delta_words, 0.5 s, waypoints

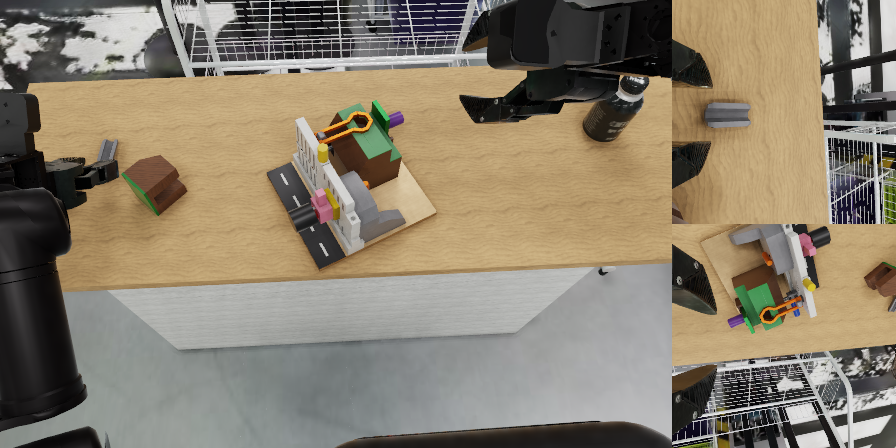R 148 431 409, -42 72 54, 3 -59 81, 50. L -390 695 462, 2 70 71, 100 1 -3, 44. Camera 827, 0 89 45, 100 0 0

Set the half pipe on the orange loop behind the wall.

R right 0 tipaway 0 open 1 L right 1 down 18 away 16 tipaway 0 open 1
